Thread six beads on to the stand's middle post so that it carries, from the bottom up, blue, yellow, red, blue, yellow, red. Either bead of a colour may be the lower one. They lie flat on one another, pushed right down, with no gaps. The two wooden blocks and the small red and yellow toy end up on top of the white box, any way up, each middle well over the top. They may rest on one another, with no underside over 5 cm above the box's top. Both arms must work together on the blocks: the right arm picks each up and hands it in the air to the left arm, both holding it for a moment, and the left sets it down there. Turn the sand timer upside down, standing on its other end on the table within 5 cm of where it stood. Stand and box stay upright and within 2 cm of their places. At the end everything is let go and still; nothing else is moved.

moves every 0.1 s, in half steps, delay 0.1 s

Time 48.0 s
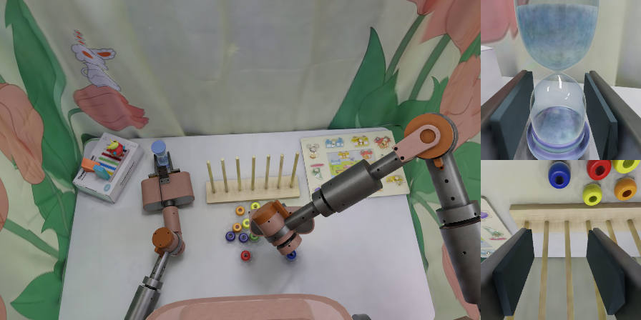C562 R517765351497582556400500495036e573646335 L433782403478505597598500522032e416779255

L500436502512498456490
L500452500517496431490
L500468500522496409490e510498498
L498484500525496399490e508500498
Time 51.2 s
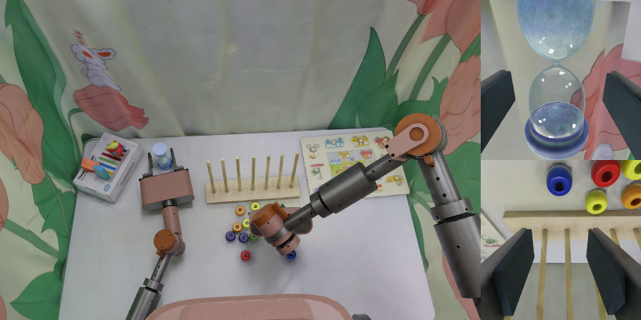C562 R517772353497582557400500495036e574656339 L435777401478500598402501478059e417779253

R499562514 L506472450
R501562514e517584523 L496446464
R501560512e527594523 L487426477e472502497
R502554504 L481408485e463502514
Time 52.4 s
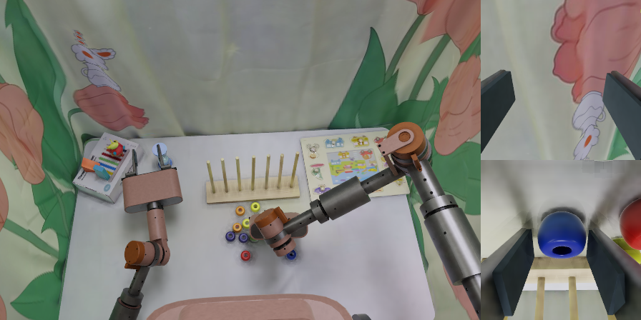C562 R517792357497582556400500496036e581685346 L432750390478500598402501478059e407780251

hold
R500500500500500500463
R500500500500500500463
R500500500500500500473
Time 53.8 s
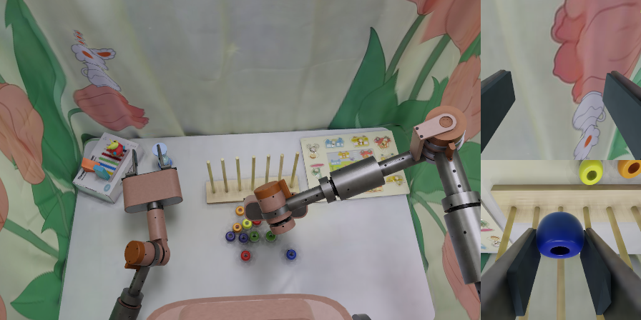C562 R514762361496583556400500493027e587669345 L432751390478500598402500478059e407780251

R475374529
R475376529e513448485
R479400531500500502490e509464488
R479422533
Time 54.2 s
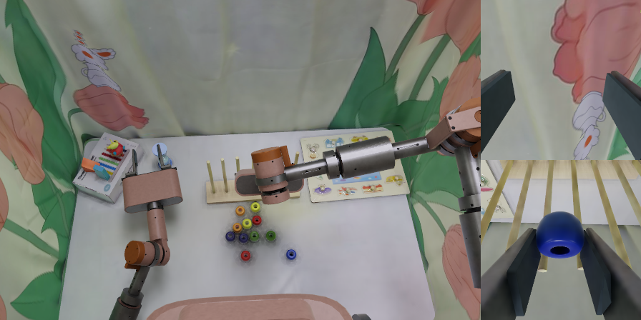C562 R509738367496582556400500493027e589657342 L432751390478500598402500478059e407780251

R480460539
R480486547
R486510537
R489522526
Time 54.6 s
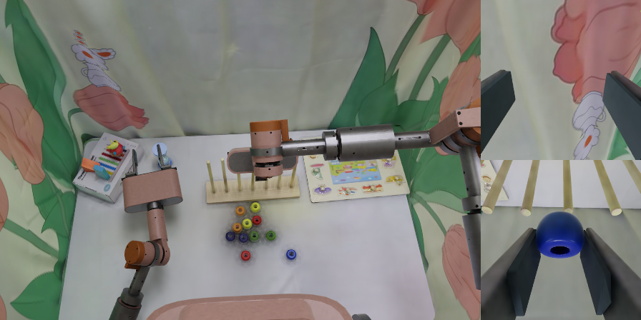C562 R505730375496582557400499493027e589655341 L432751390478500598402500478059e407780251

R495516512
R498506502
hold
hold
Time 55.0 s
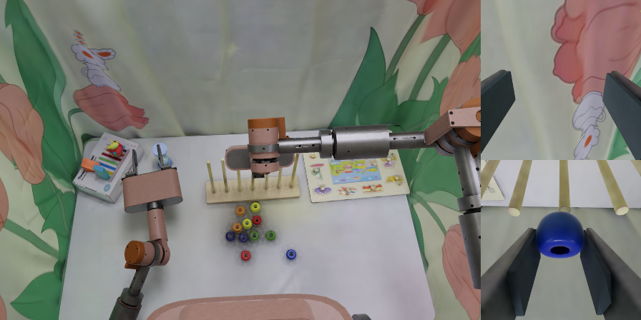C562 R504732377496582556400499493027e588657342 L432751390478500598402500478059e407780251

R498506502
R496514504
R496516504
R498512502
R498510502
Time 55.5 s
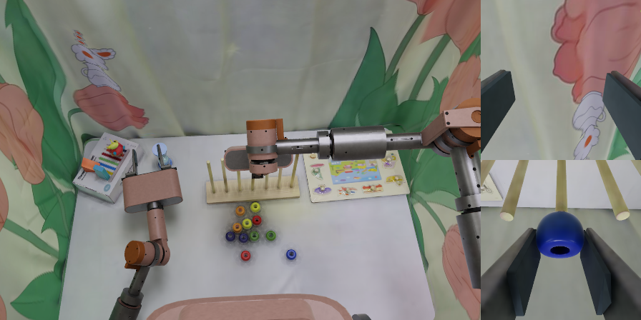C562 R504735378496582557400500493027e587658342 L432751390478500598402500478059e407780251

R500512500
R500514500e502520506
R500514500e502522506
R498508498
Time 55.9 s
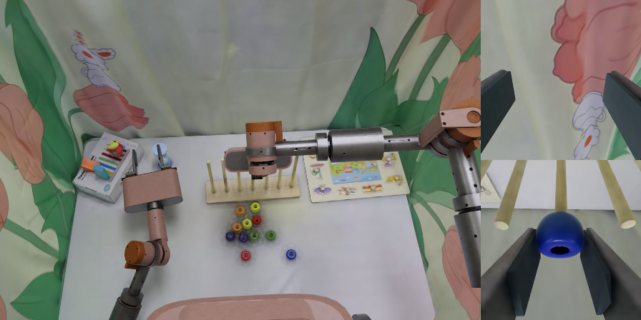C562 R503737378496582557400499493027e587660343 L432751390478500598402500478059e407780251

hold
hold
hold
R500522500
R500542500
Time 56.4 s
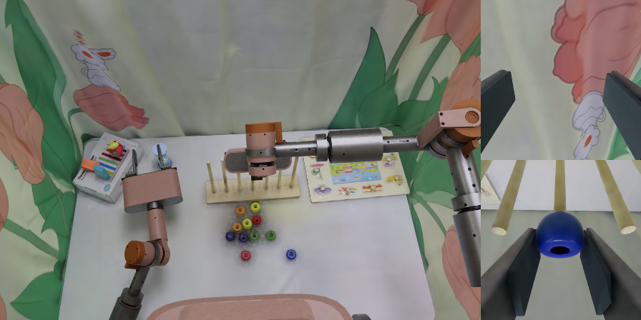C562 R503738378496582557400499494027e587662343 L432751390478500598402500478059e407780251

R502568500
R500582500
R500590500
R500588498
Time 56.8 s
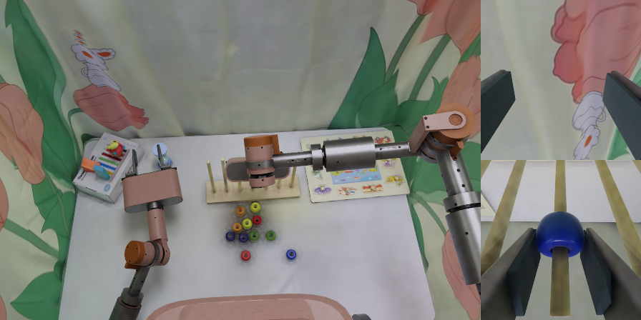C562 R503752378496582557400499493027e585670345 L432751390478500598402500478059e407780251

R500588498e494568508
R500590498e496572506
R500590498
R500590498
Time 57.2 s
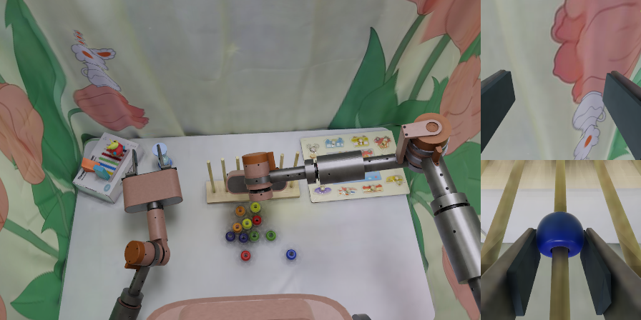C562 R503769379496582557400499493027e584682346 L432751390478500598402500478059e407780251

R500582500
R500574498
R500554498e502556496
R500538498e506550496
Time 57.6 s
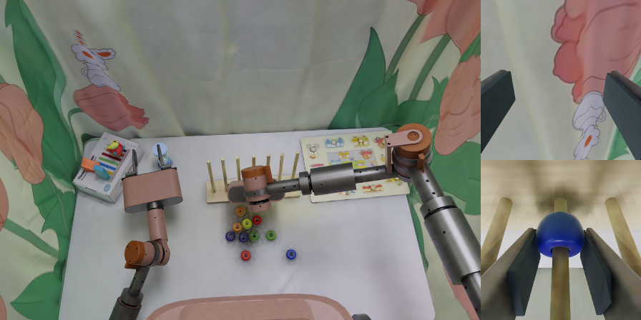C562 R503785379496582557400499493027e582692346 L432751390478500598402500478059e407780251

R500518498500500500514
R500506500500500500506
hold
hold
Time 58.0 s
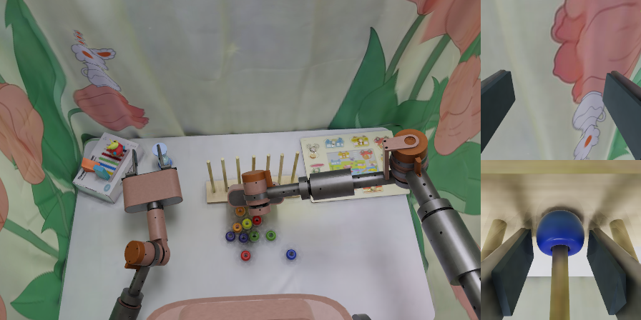C562 R503788378496582557400499493036e582697346 L432751390478500598402500478059e407780251

hold
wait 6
R501486478
R504474456
R505476438500494500500
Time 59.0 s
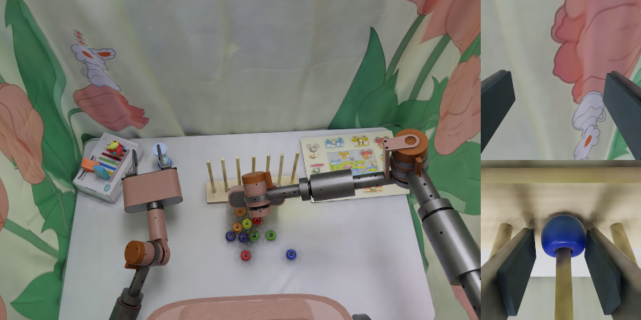C562 R504787376496582557400500494033e583697346 L432751390478500598402500478059e407780251

R507480432500488500500
R508506450500490500506e516522501
R507530470500492500506e514542497
R505542484
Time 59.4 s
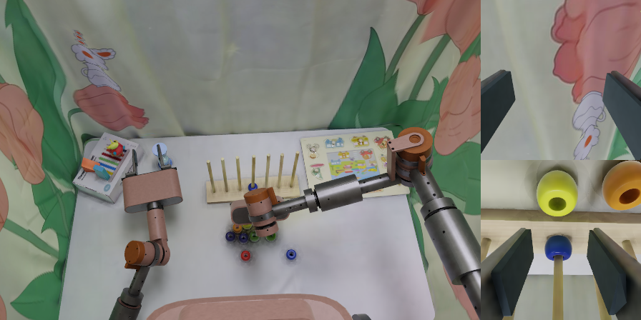C562 R504785365492582557401499488038e584697346 L432751390478500598402500478059e407780251

R502544494
R500526498
R500510498e500516498
Re502512498
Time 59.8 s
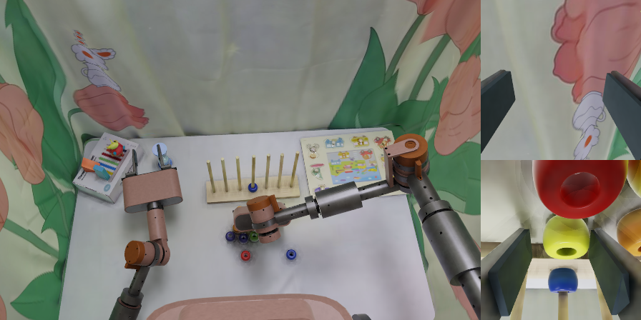C562 R505792364492582556401500486039e585702345 L432751390478500598402500478059e407780251

hold
hold
hold
hold
R500500500500500500460
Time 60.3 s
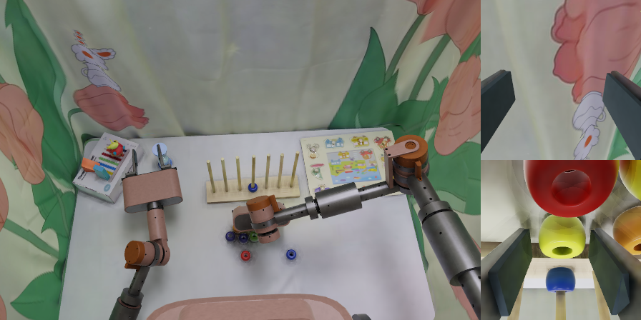C562 R505792364492582556401499487039e585703345 L432751390478500598402500478059e407780251

R500500500500500500460
R500500500500500500473
R500500500500500500473
R500500500500500500473
R500476502
R500454500
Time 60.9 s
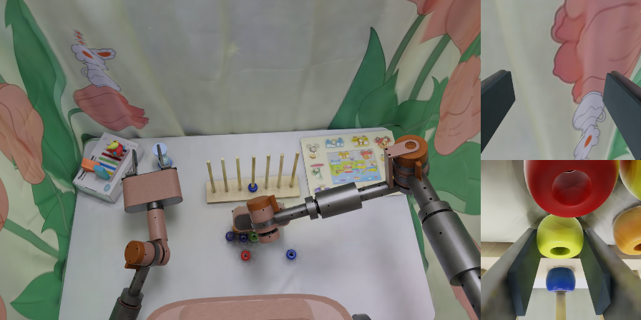C562 R505792364492582556401499487027e585702345 L432751390478500598402500478059e407780251

R500418504
R502394506500502500490
R504378510502504500490e512438507
R503374512500506500490e512436505
